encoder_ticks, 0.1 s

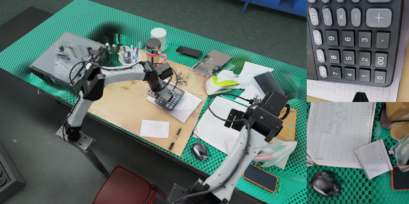R joints -12 76 98 -84 -6 -11, 273 -373 308, 48 -1 -88, -1 -100 0, 98. L joints -37 127 110 -57 -4 62, 403 43 84, 26 -10 -96, -95 14 -27, 0. Camera -176 -231 958, 49 26 -83, 47 -88 0
1906,2914,3167,1093,1984,1928,98,1628,3489,3298,1394,2001,2758,0

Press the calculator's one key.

1906,2914,3167,1093,1984,1928,98,1645,3494,3334,1376,2036,2784,0
